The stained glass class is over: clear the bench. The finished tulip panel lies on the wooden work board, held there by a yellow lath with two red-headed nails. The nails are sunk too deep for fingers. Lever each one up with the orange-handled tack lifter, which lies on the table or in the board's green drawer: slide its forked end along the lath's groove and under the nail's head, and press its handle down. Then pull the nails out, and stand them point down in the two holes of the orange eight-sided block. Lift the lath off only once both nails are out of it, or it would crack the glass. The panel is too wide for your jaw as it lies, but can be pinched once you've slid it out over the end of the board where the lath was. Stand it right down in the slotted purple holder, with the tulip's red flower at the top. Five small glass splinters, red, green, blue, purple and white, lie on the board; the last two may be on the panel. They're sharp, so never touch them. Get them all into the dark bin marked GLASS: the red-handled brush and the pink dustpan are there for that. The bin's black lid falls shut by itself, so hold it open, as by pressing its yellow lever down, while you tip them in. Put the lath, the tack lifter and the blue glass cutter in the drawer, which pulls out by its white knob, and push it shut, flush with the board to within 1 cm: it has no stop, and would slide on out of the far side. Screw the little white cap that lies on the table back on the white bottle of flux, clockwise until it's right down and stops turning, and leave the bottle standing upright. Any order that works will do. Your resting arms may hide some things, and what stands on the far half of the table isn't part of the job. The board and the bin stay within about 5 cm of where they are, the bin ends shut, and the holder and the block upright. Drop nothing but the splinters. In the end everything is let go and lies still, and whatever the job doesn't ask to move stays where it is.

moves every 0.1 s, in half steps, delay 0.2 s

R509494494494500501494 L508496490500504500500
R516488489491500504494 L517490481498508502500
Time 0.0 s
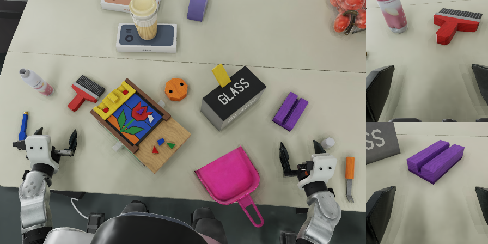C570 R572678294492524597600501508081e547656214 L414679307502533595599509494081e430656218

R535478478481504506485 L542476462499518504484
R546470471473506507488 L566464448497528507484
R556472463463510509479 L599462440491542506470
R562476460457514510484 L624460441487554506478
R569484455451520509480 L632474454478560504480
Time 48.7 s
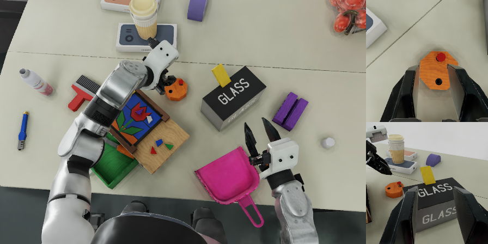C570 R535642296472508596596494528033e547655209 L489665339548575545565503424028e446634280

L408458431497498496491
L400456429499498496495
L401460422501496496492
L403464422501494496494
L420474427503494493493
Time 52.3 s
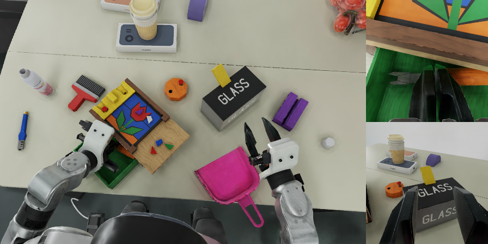C570 R535642296472508596596494528033e547655209 L454681299533574559586502449000e419650235

L495500497496506503500
L487498486491514506500
L482498479487518508500
L479500475485520509500
L479502473485520509500
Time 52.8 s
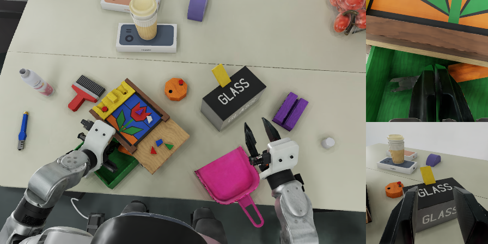C570 R535642296472508596596494528033e547655209 L453682299534577554583502444000e417648236

L482502477487516506500
L484502480489512506500
L492490491492506503500
L496480499
L498454500498504500514
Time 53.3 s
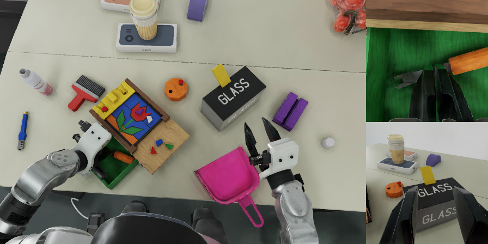C570 R535642296472508596596494528033e547655209 L450681294536583542575501434000e412640237

L499436496500508502506e483454519
L503450491499528504505e476432512
L510472488499546504500
L513488492501560504509
L509494494503564506507
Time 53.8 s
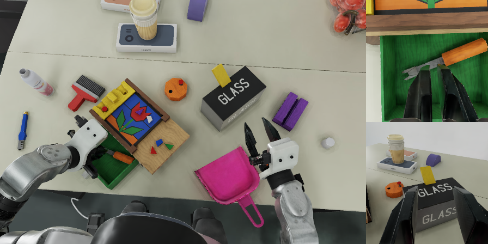C570 R535642296472508596596494528033e547655209 L450673291538586535566501425006e409632241

L509496494503568508510
L507498493502568510508
L504500491502568510511
L502502487500566510508
L500504488500566510506
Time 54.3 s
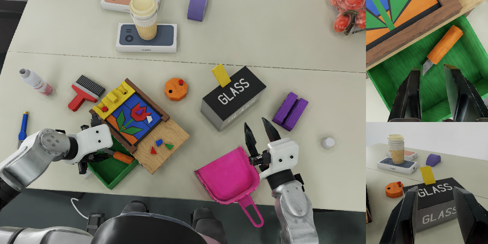C570 R535642296472508596596494528033e547655209 L454671289547588512517504402024e408622245

L498504486498566513500
L495506485498566513500
L493506485499566514500
L492506487498560513500
L492504491500552512500
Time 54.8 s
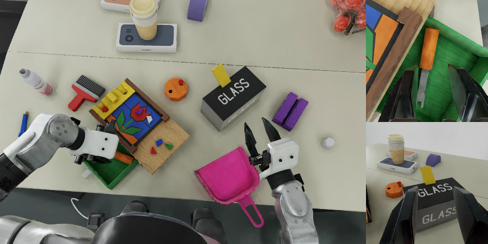C570 R535642296472508596596494528033e547655209 L456671285541590489465504406030e410623251

L493502495499536508500
L494500499501524506500e507486517
L494498503501512504500e502482512
L496498501
hold
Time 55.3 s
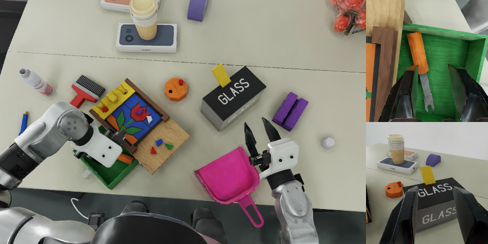C570 R535642296472508596596494528033e547655209 L455672283530593479440501420030e412625256

L501496506
L501494506
L501494506
L499496506
L499496506
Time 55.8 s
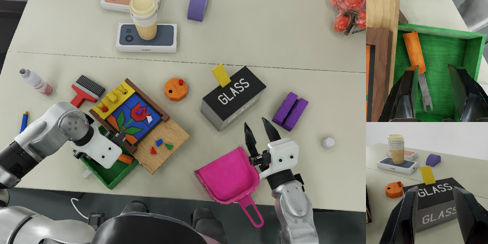C570 R535642296472508596596494528033e547655209 L455673282530593477440500420030e412624256

L499498504
hold
hold
hold
hold
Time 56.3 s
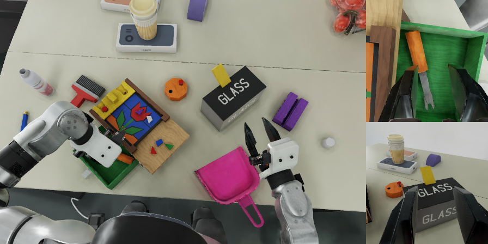C570 R535642296472508596596494528033e547655209 L455672283530593478440501420030e412624256

L503502504499496496500
L503504506501490492500
L508508511503480483500
L511510514504474477500
L511514518506474477500
L511518518504478479500
L510528512504486487500
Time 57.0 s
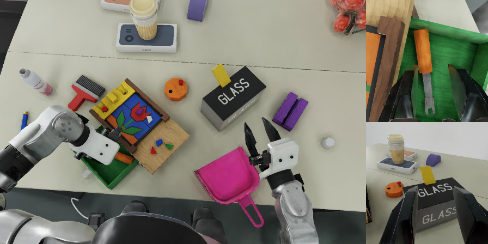C570 R535642296472508596596494528033e547655209 L456674285544589485453508412030e411625254

L509536506501494494500e505516503
L504538499
L501538496
L501524496
L500512498
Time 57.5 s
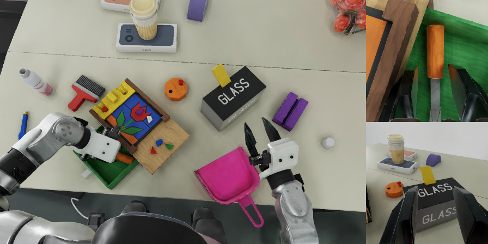C570 R535642296472508596596494528033e547655209 L458680288550586490459512409030e411627253

L499506496500500500470
L501504496500502500470
L501504496500502500483
L501504496500502500483
L501504496500502500483
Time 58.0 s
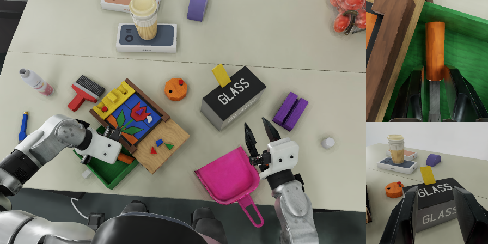C570 R535642296472508596596494528033e547655209 L458682288550586490460513409018e411628253

L494496491
L486488488
L484462489
L493438497
L506418509501496494490
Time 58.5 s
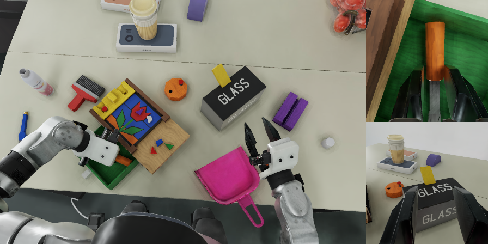C570 R535642296472508596596494528033e547655209 L456681286549587489459512410018e411626253

L511414516499492492490
L516402546499478486490
L521396569500468480490
L514396589502452475490
L505402597499444474490
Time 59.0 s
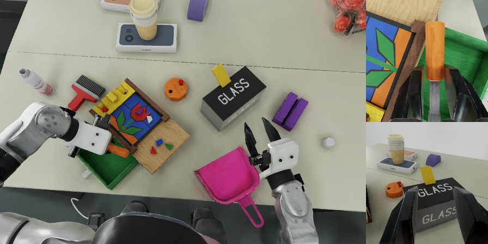C570 R535642296472508596596494528033e547655209 L457663291553584493465514407018e410618253

L489416596500436478490
L479428595500434480490
L461446586499430486490
L452452582502430487490
L439468570500430490490
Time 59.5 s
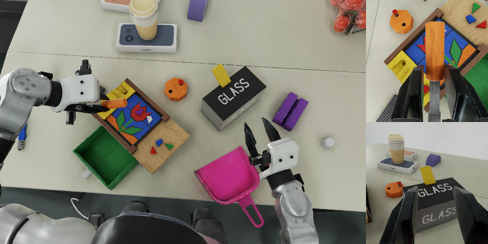C570 R535642296472508596596494528033e547655209 L457645311563575519508518402018e412617257

L432474563503430491490
L424484550503430493490
L420490541503430493490
L417502525499432494490
L417508515499432494490
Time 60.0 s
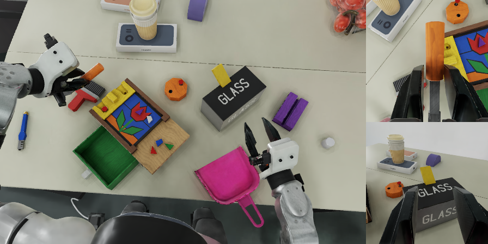C570 R535642296472508596596494528033e547655209 L443641325549572549557516419018e412616257

L417518501497434496490e490514477
L421522492499436496490e490526477
L429526480499440496490
L432528474497442496490
L440536462495446497490
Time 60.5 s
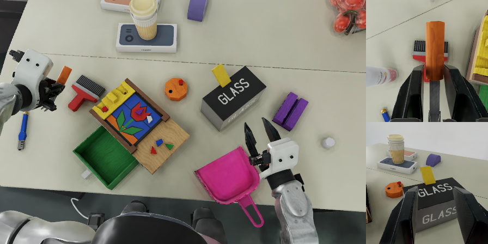C570 R535642296472508596596494528033e547655209 L422652324517576563592511462018e410621252

L443546453491448497490
L451560440489450498490
L457568432487452498490
L465574429486458499490e503542451
L469570430486462501490e501524447
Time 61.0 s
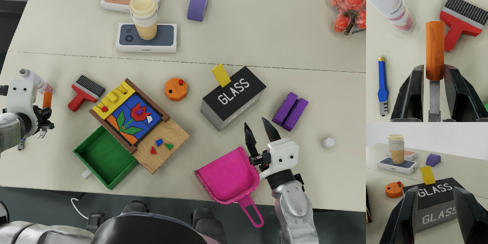C570 R535642296472508596596494528033e547655209 L411666313497581559600506497018e410632246

L482562455492474499490
L496552480497486496490
L495538495
L493530497
L496516499
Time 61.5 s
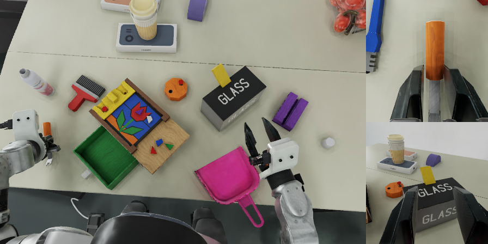C570 R535642296472508596596494528033e547655209 L407681301487586549598504519018e411640237

L496508501
L498504498500500502515
L498502498500500502515
L498502498500500502511
hold
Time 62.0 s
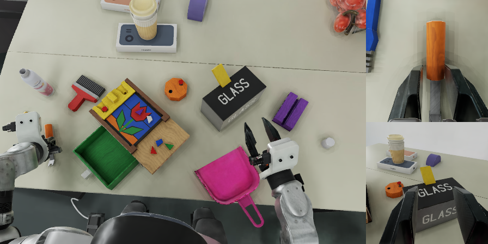C570 R535642296472508596596494528033e547655209 L406684301486586549598504519025e412641236

hold
hold
hold
L500486498
L501474496
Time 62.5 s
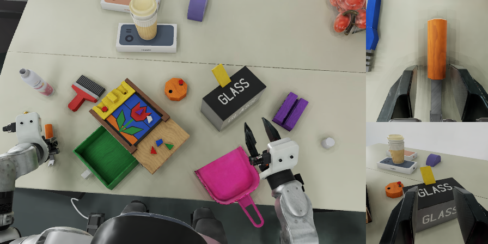C570 R535642296472508596596494528033e547655209 L406685300486586549598505519031e412641236

L497462496504502487500
L498458498507504472500
L492468499512504463500
L494480503513504461500
L487488506514502465500
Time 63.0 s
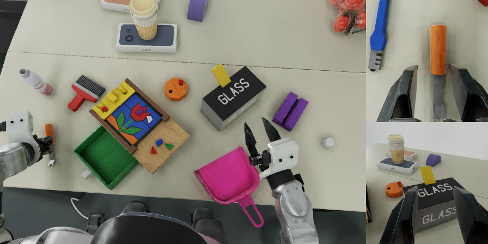C570 R535642296472508596596494528033e547655209 L406679300494586551598496517031e410638235

L487490506514502465500
L485494505514502463500
L485494505516504463500
L484496503514504463500
L484498499514504463500
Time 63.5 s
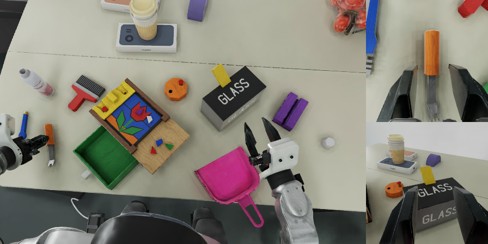C570 R535642296472508596596494528033e547655209 L404677301523577560592463511031e409634233

L484498499512502463500
L482500499512502463500
L486506499507502472496
L486516492505500483500
L490516490501500492500
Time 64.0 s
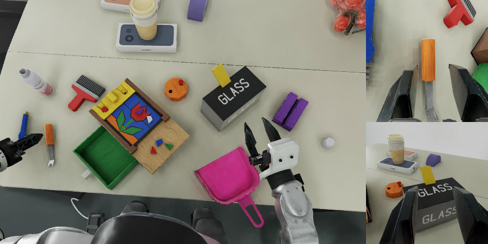C570 R535642296472508596596494528033e547655209 L402676302544561566579439503030e409633237

L493508495
L495504497
hold
hold
hold
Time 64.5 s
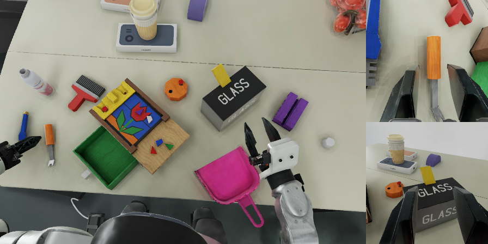C570 R535642296472508596596494528033e547655209 L401678301547559566577436502028e409634240

hold
hold
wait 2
L505502507498500502500
L510504512
L520510523495504505500
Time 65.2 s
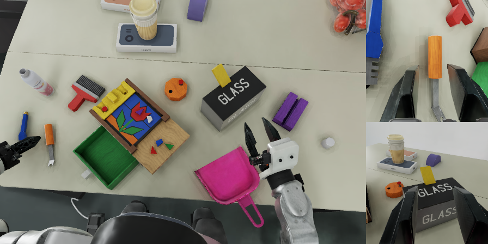C570 R535642296472508596596494528033e547655209 L401679301546559566577436503028e409634241

L525516528493504505500
L523526524492504503500
L519530517494502503500
L512528510
L510524508
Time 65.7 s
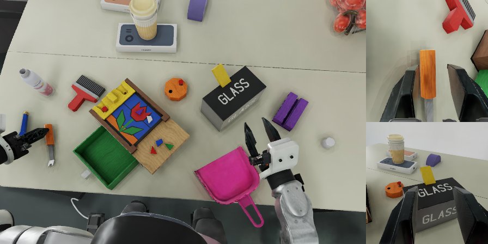C570 R535642296472508596596494528033e547655209 L405680307546561564579438502028e410635244

L505514507
L502510502
L500506498498500500472
L502504500498500500472
L502504500498500500482
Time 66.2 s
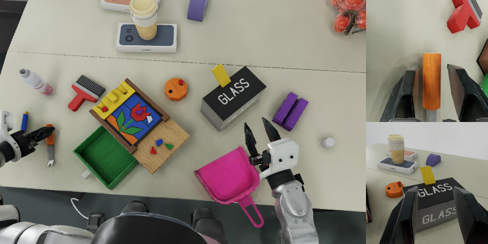C570 R535642296472508596596494528033e547655209 L407683308546562563579439503023e411637246

L502504500498500500482
L502502500500500500482
L502492498
L502480500
L502458510502498500490
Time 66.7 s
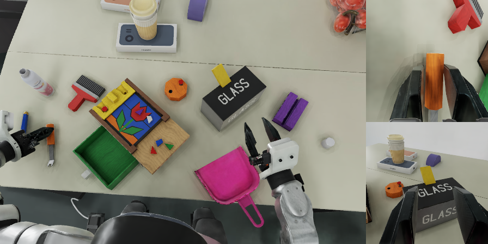C570 R535642296472508596596494528033e547655209 L407683308545563563579439503018e411636246

L503434526506496501490
L508430554517486505490
L512436577524480510490
L518438586530474511490
L517438584533472514490
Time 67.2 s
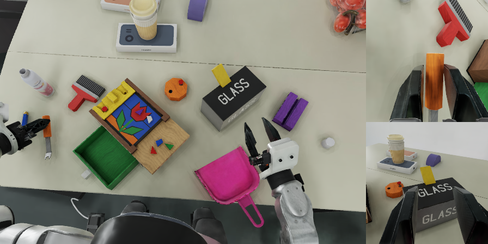C570 R535642296472508596596494528033e547655209 L407674315538561569582443505018e411636246

L524432575535472514490
L525426573538470518490
L533420561540468519490
L540416552542464521490
L553410533547464522490
